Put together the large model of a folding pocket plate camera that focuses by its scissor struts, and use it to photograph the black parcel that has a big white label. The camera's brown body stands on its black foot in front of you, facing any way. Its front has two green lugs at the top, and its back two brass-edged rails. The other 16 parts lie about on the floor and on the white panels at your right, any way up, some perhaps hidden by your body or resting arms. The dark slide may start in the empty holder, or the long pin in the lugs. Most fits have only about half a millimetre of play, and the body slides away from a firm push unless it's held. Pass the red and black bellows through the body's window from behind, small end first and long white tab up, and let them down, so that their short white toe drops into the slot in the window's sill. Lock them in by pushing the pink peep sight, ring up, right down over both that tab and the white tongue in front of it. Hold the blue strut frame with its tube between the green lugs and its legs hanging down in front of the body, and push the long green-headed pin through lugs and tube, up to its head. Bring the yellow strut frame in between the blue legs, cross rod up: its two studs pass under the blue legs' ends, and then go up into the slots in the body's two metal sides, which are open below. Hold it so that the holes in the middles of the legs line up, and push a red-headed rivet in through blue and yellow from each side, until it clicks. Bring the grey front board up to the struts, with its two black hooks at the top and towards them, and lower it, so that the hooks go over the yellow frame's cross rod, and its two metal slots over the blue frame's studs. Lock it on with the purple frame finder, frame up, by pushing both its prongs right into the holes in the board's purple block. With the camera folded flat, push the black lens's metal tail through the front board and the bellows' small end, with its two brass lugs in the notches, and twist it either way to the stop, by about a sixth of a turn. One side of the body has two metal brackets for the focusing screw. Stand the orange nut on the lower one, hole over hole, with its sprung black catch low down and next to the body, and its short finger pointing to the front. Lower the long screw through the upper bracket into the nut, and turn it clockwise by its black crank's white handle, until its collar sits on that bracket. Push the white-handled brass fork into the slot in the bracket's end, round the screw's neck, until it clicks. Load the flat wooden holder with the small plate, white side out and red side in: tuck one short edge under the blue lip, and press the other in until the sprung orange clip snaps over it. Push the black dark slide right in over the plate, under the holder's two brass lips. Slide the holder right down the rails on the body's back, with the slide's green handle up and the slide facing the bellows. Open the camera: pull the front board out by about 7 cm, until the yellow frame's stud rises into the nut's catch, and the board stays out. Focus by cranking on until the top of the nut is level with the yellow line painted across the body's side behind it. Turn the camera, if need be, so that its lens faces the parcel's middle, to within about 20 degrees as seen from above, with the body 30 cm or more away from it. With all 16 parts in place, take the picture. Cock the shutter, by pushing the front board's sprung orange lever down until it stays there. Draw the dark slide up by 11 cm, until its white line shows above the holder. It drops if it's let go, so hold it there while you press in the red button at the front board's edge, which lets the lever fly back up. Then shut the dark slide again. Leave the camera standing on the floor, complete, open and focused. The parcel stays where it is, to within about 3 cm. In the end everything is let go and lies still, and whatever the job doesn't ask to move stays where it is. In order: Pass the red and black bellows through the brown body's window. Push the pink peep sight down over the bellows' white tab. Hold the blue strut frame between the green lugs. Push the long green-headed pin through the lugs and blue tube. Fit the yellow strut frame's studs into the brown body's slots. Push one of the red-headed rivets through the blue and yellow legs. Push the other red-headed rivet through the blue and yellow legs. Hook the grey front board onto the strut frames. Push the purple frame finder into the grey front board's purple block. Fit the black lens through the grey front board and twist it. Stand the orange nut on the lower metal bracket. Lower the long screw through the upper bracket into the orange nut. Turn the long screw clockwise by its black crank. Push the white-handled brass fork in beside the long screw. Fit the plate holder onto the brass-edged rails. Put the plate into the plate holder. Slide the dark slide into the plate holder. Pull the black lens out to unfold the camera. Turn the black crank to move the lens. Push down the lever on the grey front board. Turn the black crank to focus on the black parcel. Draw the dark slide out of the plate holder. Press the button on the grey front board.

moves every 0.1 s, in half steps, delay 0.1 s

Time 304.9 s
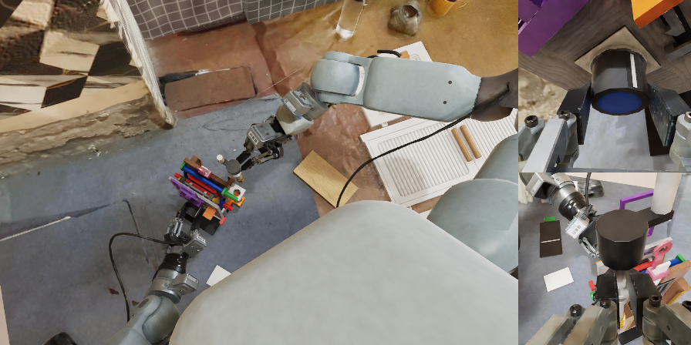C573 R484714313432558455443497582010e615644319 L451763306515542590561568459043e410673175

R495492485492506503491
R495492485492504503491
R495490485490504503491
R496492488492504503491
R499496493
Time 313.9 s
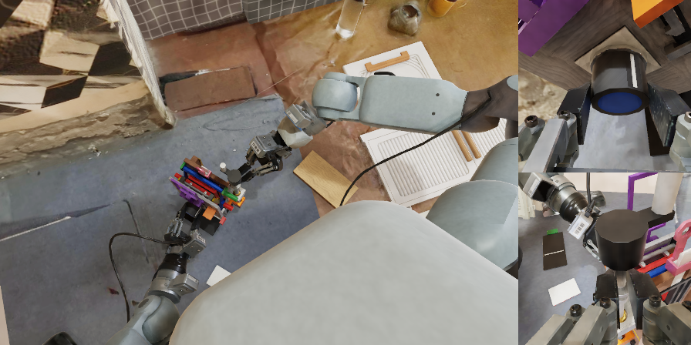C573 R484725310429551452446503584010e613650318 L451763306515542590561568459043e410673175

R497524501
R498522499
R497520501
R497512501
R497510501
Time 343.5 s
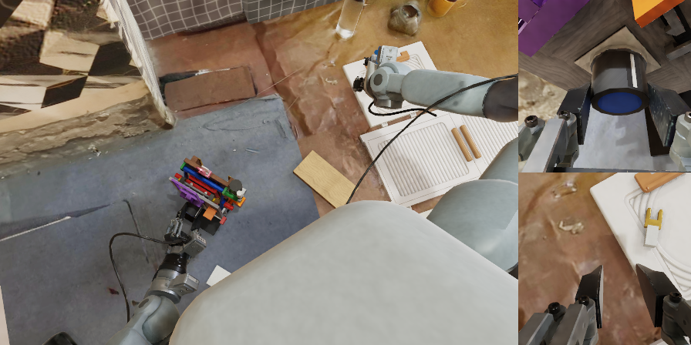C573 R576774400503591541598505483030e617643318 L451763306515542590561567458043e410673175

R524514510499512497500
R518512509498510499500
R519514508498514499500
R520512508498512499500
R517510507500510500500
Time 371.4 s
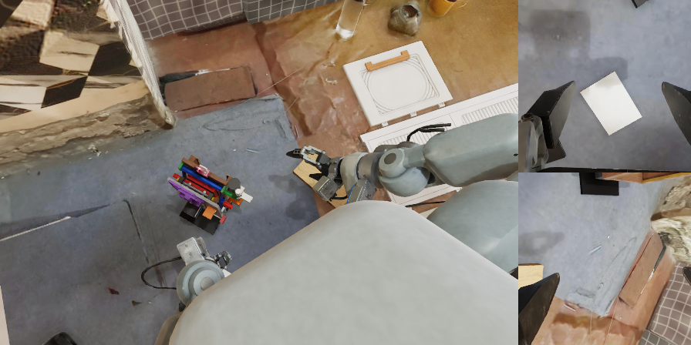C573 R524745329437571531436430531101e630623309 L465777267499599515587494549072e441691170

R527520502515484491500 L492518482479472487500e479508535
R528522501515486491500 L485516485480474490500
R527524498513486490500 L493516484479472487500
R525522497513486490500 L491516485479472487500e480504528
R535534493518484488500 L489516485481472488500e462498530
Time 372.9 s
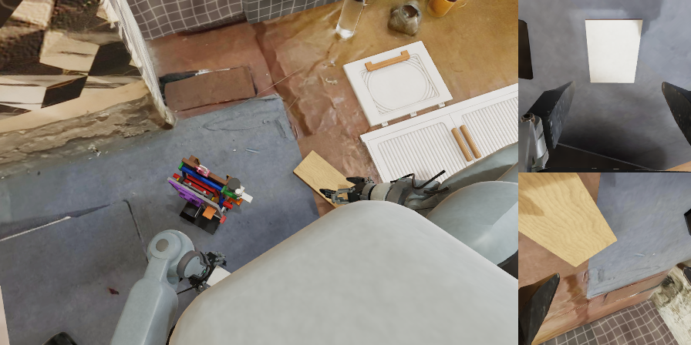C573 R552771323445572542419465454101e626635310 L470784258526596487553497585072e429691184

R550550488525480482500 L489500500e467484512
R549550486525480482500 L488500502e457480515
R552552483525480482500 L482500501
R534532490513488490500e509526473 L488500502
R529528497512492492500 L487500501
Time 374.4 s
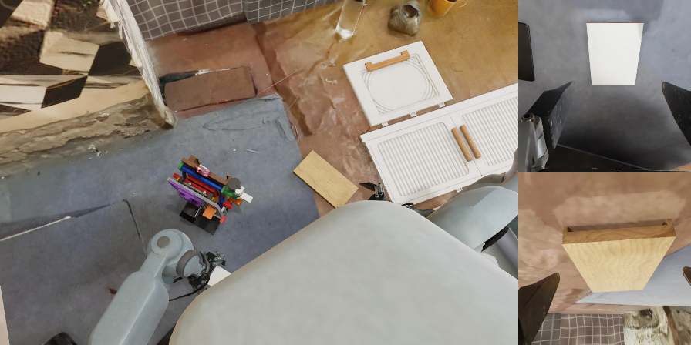C573 R564790322447569550430498428101e626652301 L469784258526596487553497585072e415683191

R495504507e508506481 L496500500e486490507
L496500500e486490507
L491500501
L496500500
L496500500
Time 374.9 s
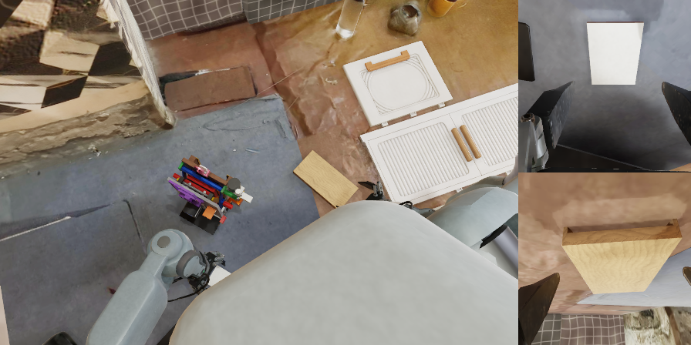C573 R563791323447569550430498429101e626654299 L469784258526596487553497585072e414683192

L496500500
L495498502
L495498502
L496500500
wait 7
R495510502500498500500
R489520506501496498500
R487520510
R489516515e501516483
R492514514e504514480
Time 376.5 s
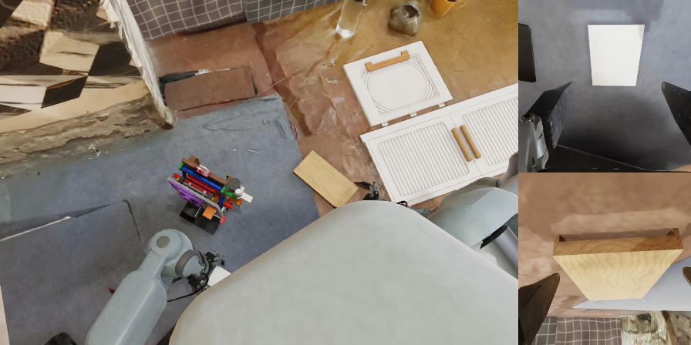C573 R561795324447569549432499427101e625657298 L469784258526596487553497585072e414682192

R495512513
R494512510
R492512510
R490512513
R490512513e501514481
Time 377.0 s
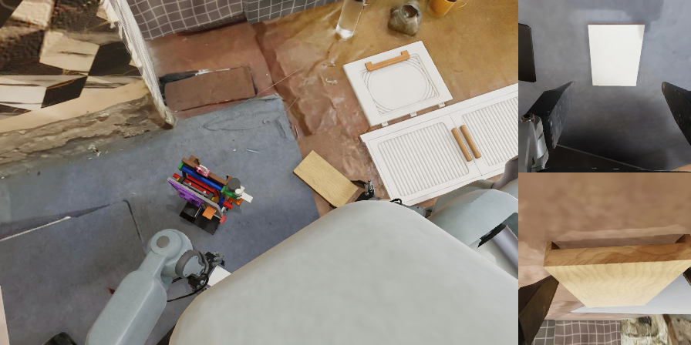C573 R559798326447569549431499427101e625660295 L469784258526596487553497585072e414682192

R494508510e505510476
R500504506
R503502503500500500482
R499500502500500500482
R501500503500500500487
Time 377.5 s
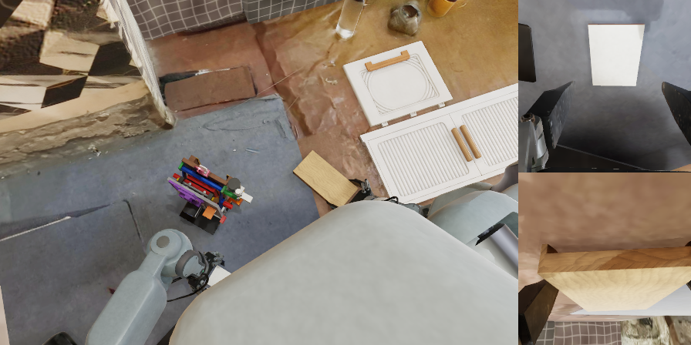C573 R558799327447569549431499427095e625661293 L469784258526596487553497585072e414682192

R499500502500500500489
R499500502500500500489
R499500502500500500489
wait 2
R499472502
R501446503
R499414502
R493398495e537418509
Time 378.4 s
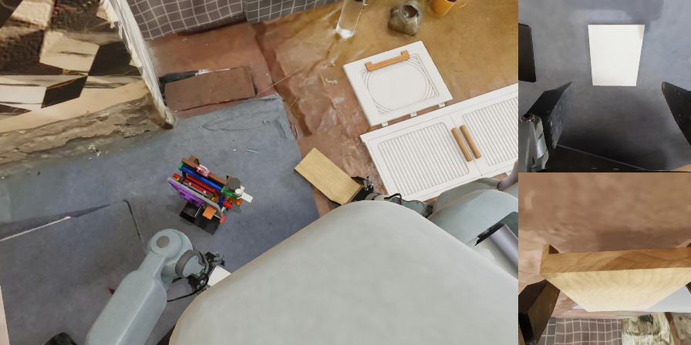C573 R559791328448570549431500427095e628655294 L469784258526596487553497585072e414682192

R489430495e526448500
R488472497
R494496498
hold
hold
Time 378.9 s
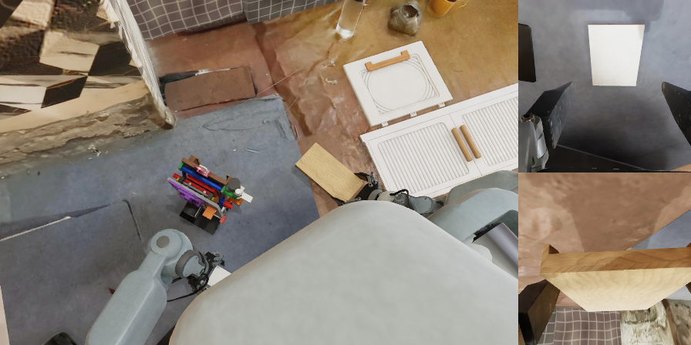C573 R558782327447569549432499427095e632644296 L469784258526596487553497585072e415683192

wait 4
R498476499486508503490 L503528497
R499454497474516505490 L509556493501500503500
R496438500472518506490 L514566486
R489438495469518507490 L520564482500498500500
R486440492469518507490 L511548489
R483444493469518507490 L512534487
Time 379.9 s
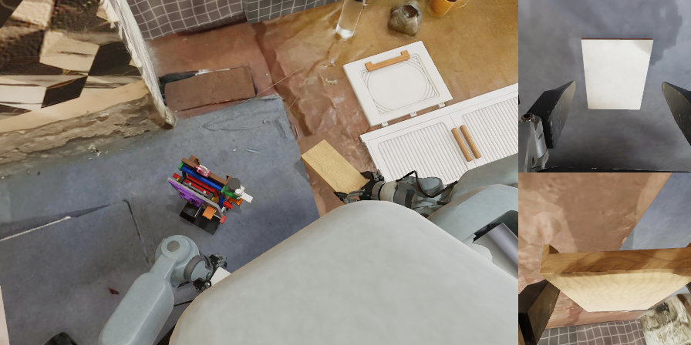C573 R559771326452579538420479444095e634631301 L470797257524596488552497585072e418686193

R477452486469516507490 L509522495
R474458485471516508490 L510518496
R469468481469518507490 L510514496
R467474476469516507490 L510510496
R461478473471516508490 L508506497500502500476
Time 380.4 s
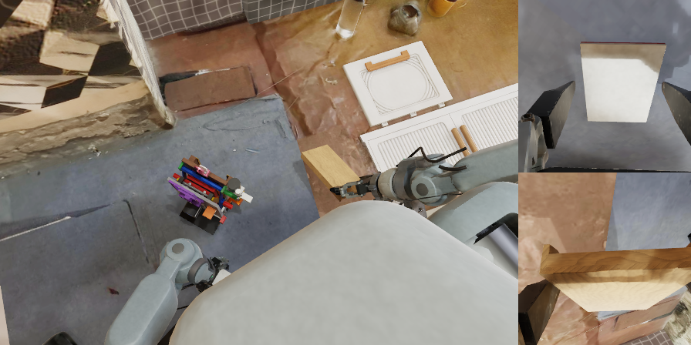C573 R554763321453586521414461467095e634621303 L471801256524596488552497586072e419687193

R462484471470518505490 L507502499500502500476
R458486470470518505490 L507502499500500500483
R456486471471518508490 L506502496500500500489
R455488468469518507490 L505500498500500500489
R459488468470518505490 L505500498500500500489
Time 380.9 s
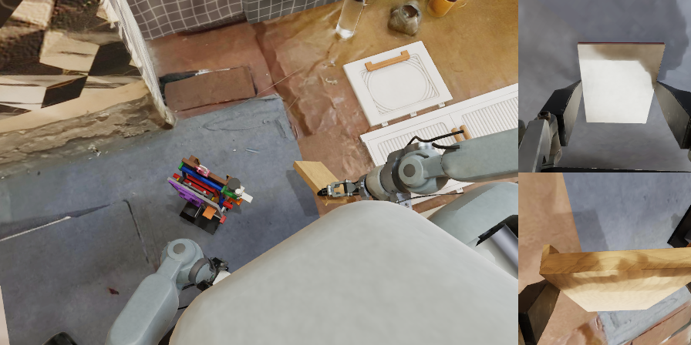C573 R545760312451587505413452495095e633622303 L471801257524596488552498585060e419687193

R456486469469518507490 L505500498
R457488467469518507490 L505500498
R458490470470518505490 L505472498
R462490471470518505490 L505444498
R471492482479514504490 L505426504
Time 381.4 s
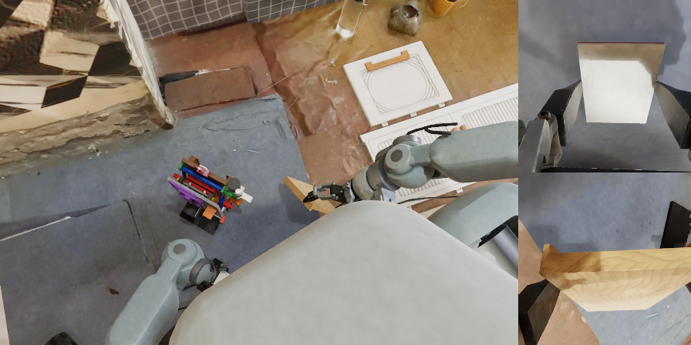C573 R535758302446584488417450524095e633627303 L471797255523596487552499585060e418686192

R482496491486508503490 L504422506e470476494
R488498493488506502490e502516490 L503430508e470476501
R485498489488508504490e502518490 L503460510
R483498484483510504490 L504488506
R475498477474514505490
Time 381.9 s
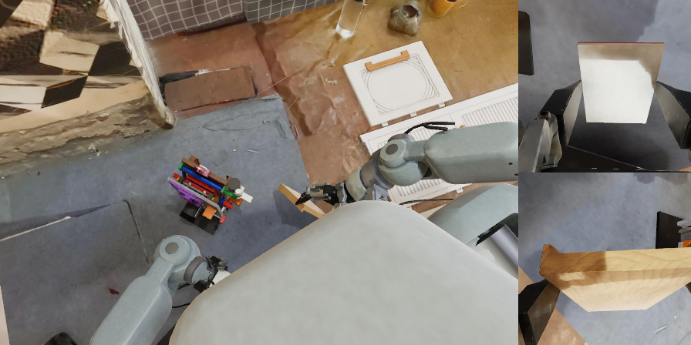C573 R530757298443580482420452537095e633632302 L472784256524596488552498585060e413682191

R469498475470520505490 Le485490511
R470500479470520505490 Le483488515
R474502479471516503490 L497498503
R475504481472516504490
R473504482472518506490
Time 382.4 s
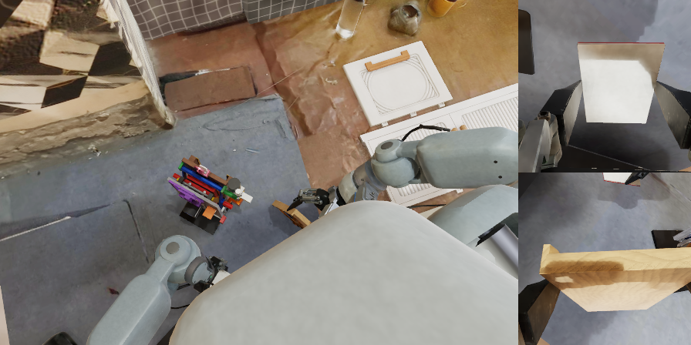C573 R523757291436572471430463561095e632640300 L472784256524596488552498585060e411680193

R476506479470518505490
R477508478470518505490 Le487490512
R477508478468518504490 Le483488515
R477508478468520504490
R477510478468520504490
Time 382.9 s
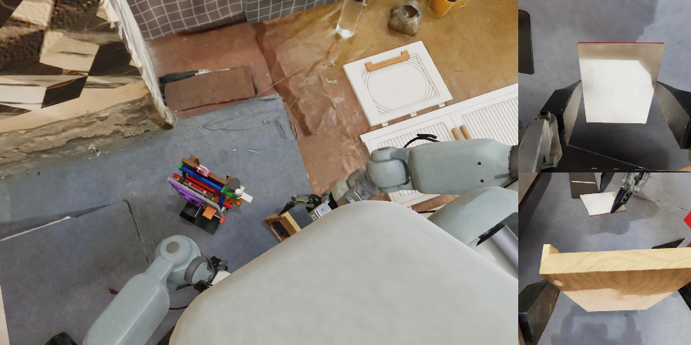C573 R516758286428559464444480580095e629649298 L472784256524596488552498585060e409679194

R478510476468518504490
R481514477472516504490
R484514481477514504490
R493512486484508502490 Le489490511
R499514493493504501490 Le487490512
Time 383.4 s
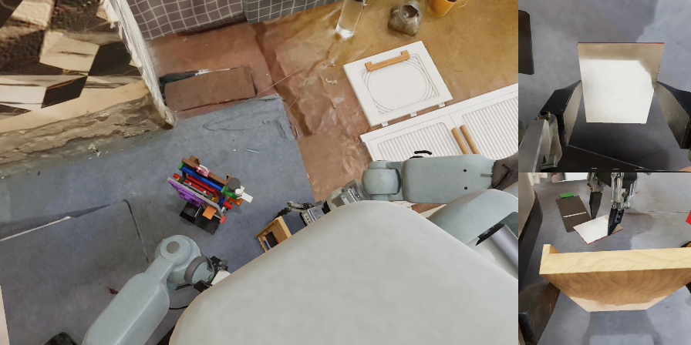C573 R510760280421548462455498589095e627657294 L472784256524596488552497586060e409679195

R501516498e497516486
R499514497e497518486
R498514499
R499514502
R500514500
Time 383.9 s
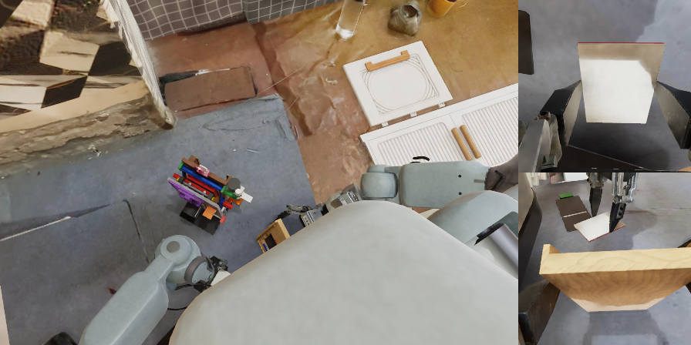C573 R510764280421548462456498590095e626660292 L472784256524596488552498585060e408678196

R500506500 Le493492508
Le493492508
hold
hold
hold
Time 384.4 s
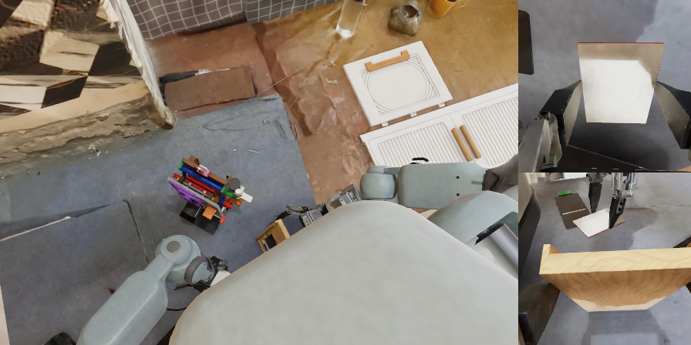C573 R510765280420548462456498590095e625662292 L472784256524596488552498585060e406676197

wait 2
R498506499496500498490 L505500504512512498490
R498512499 L511498509522522498490
R497512501 L517496505524526499490
R500508500 L524498504523526496490
R500506500 L523498503523526496490
R498506499 L519498501524526499490
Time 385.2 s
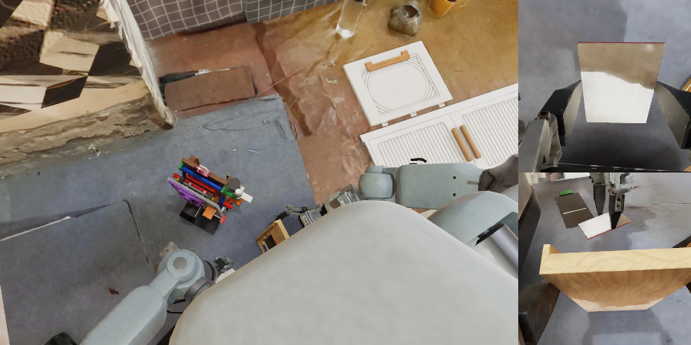C573 R510767280421547462456500590095e624663292 L474784260524597505569479569060e404673193

R499506497 L522498500524526499490
R501506498 L522498500522526498490
R503504499 L521498502522526498490
R503504499 L519498501525524497490
R503504499 L520500499525524497490
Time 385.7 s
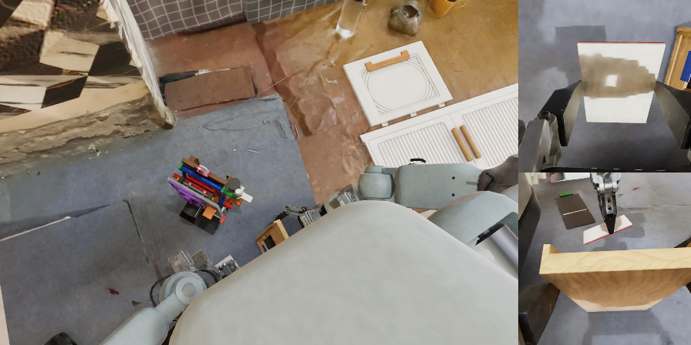C573 R510767280421547461456500590095e624663292 L478783264528593523582464544060e402670189

R503504499 L518500499522526498490
R503504499 L519500501522526498490
R502504501 L514502503523524501490e501494483
R502504501e502506490 L511504505523524501490e500496485
R502504501e503506488 L514502502522524498490
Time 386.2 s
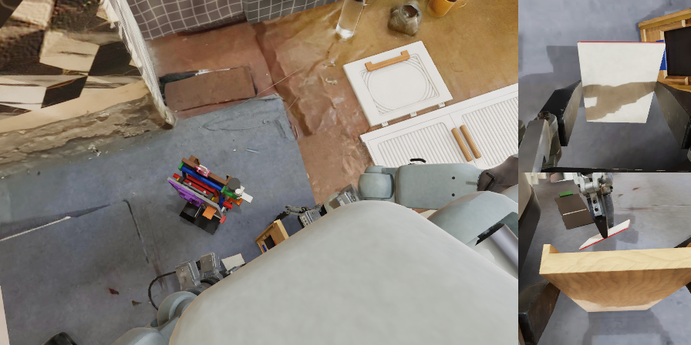C573 R510767280421547461456500590095e624664291 L483782266536586536589457514060e401667186

R502504501 L510504502524524499490
R503504499 L512504503523524501490
R501504498 L508504506523524501490
R500504500 L510502508524526499490
R502504501 L506506507523524501490
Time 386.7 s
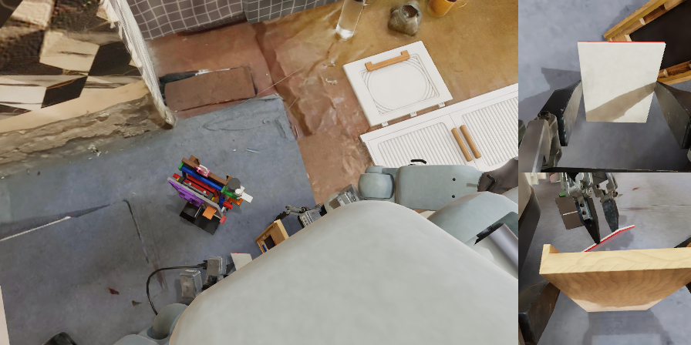C573 R510767280420547462456500590095e624664290 L488781268547575546588456482060e400666185

R502504501 L508506507523524501490
R500504500 L512504507523524501490
R500504500 L511504509525524502490
R502504501 L512504507526526500490
R502504501 L510504506524526499490
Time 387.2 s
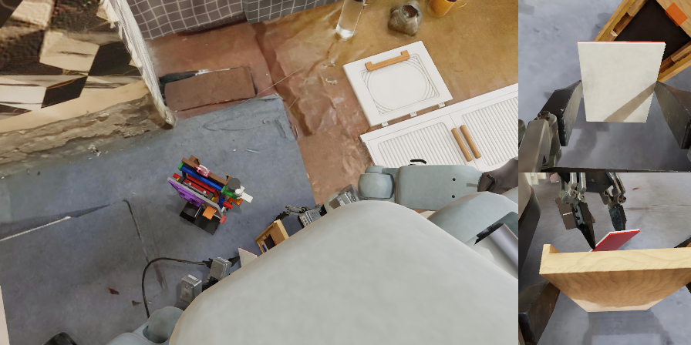C573 R510767280420547462456500590095e624664290 L492780271559563550580463453059e400667188

R502504501 L507506509523524501490
R502504501 L509504510525524502490e511518511
R502504501 L511504511526524500490e513520512
R502504501 L510506513524522499490
R502504501 L511506511523524501490
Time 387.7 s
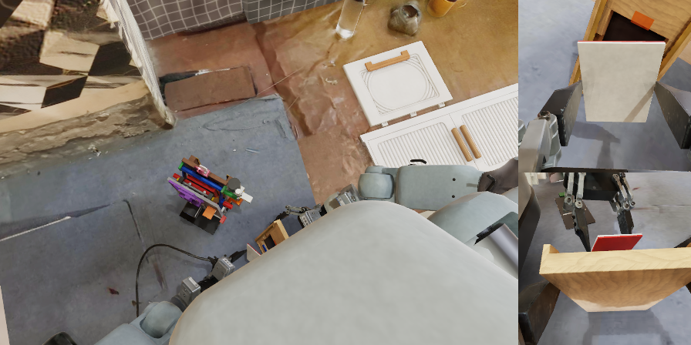C573 R510767280420547462456500590095e624664290 L496779273571551549566477428059e402670192

R502504501 L508504512525524502490
R502504501e501506487 L501506507514514502490
R502504501e501506487 L502508505511512500490
R502504501 L508502506517518501490
R503504499 L507504509517514501490
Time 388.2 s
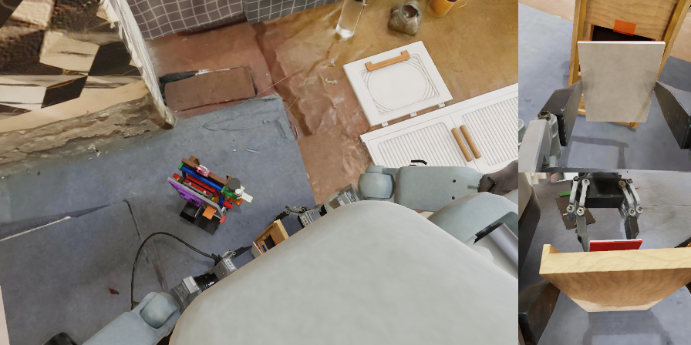C573 R510767280420547461456500590095e624665289 L499779275579542544552490415059e404674197

R503504499 L505504509515514500490
R502504501 L508504506517518501490
R502504501 L505504509516516502490e518518509
R502504501 L500506506508508501490e512512496
R502504501 L498504506
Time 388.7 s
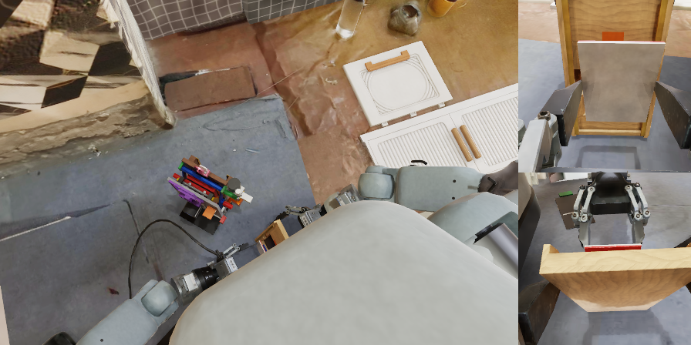C573 R510767280420547462456500590095e624665289 L500779277585537538541502409059e407677201

R502504501
R502504501
R502504501
R502504501
R502504501
R502504501
R502504501
R502504501
R502504501
R502504501
R502504501
R502504501 L506502502
R502504501 L510504506500498500490
R502504501 L510506506
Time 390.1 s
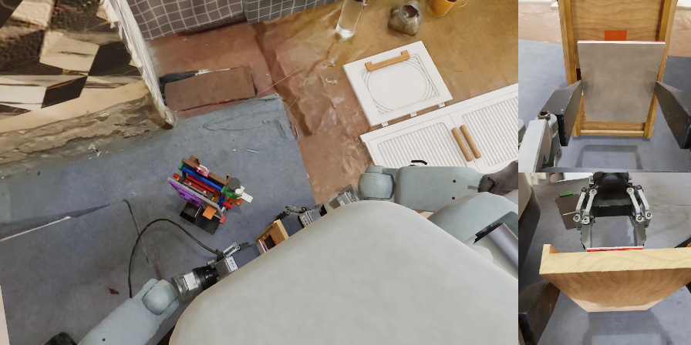C573 R510767280420547462456500590095e624665289 L501779278584537539541502409059e408679201

R502504501 L508508506
R502504501 L508508507
R502504501 L509506510e515512489
R502504501 L504504506e512510486
R502504501
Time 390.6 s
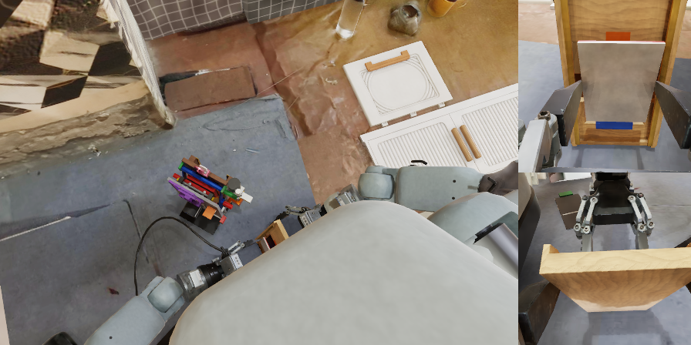C573 R510767280420547462456500590095e624665289 L504780279584536539542502409059e410681201

R502504501
R502504501
R502504501
R502504501
R502504501
R502504501
R502504501
R502504501
R502504501
R502504501
R502504501
R502504501 L504504502499498502490
R502504501 L509506504
R502504501 L515502506
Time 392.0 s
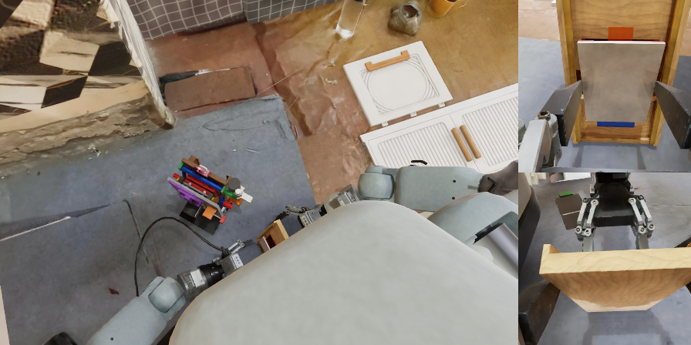C573 R510767280420547462456500590095e624665289 L503782279583538540542502409059e411681200

R502504501 L516500509500500500490
R502504501 L508506506498498504490
R502504501 L506508502497500507490e505502489
R502504501 L504508502495500507490
R502504501 L502504501496498505490
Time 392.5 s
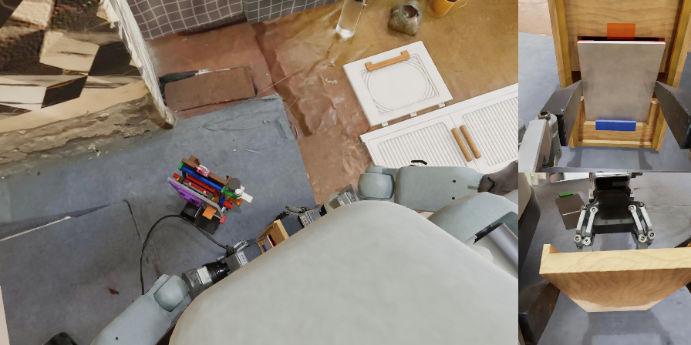C573 R510767280420547462456500590095e624665289 L506784280582542539542501409059e412682200

R502504501
R502504501
R502504501
R502504501
R502504501
R502504501
R502504501
R502504501
R502504501
R502504501
R502504501
R502504501
R502504501
R502504501 L502502501498502504490
R502504501 L504504502497502507490
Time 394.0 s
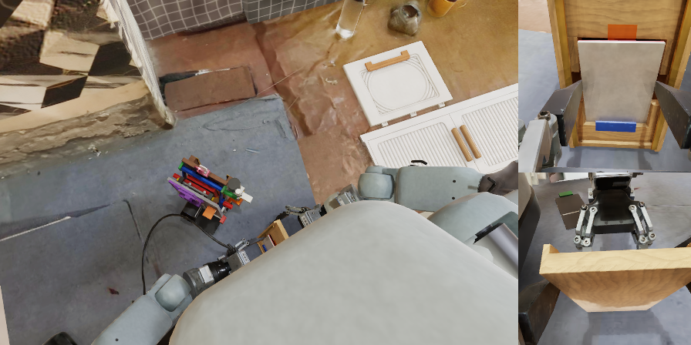C573 R510767280420547462456500590095e624665289 L506784281581544539543501410059e412682199

R502504501 L504502502496500509490
R502504501 L502502501497500507490
R502504501 L502502501497502507490
R502504501 L504504502497502507490
R502504501 L504502502497500507490
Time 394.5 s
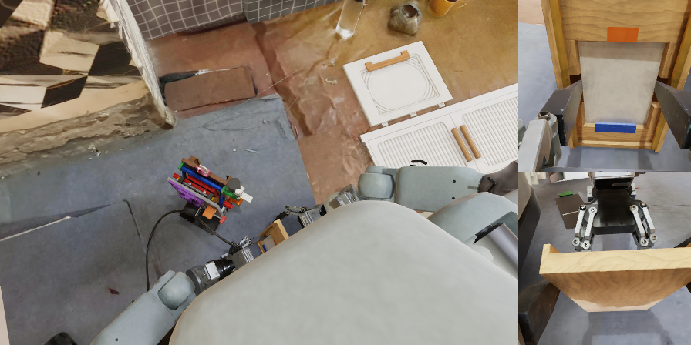C573 R510767280420547462456500590095e624665289 L507784281578550537543501410059e411681199

R503504499 L502504501497500507490
L502502501498502506490
hold
hold
hold
